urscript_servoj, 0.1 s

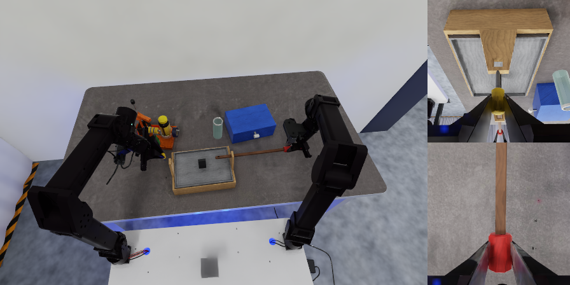R joints -16 103 88 -79 -17 -110, 317 -343 129, -2 30 -95, 100 6 0, 22. L joints -11 91 81 -69 34 -108, 291 143 187, 3 -58 -82, 100 5 0, 12. Camera -127 -16 881, 55 -4 -83, -8 -100 -1
servoj([-0.2854, 1.7955, 1.5282, -1.3799, -0.2930, -1.9278]) # right
rq_move(192) # right
servoj([-0.2003, 1.5846, 1.4069, -1.2024, 0.5872, -1.8803]) # left
rq_move(219) # left

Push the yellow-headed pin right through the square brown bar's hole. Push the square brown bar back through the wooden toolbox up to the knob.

servoj([-0.1968, 1.7591, 1.4799, -1.3415, -0.3032, -1.8389]) # right
rq_move(255) # right
rq_move(255) # left
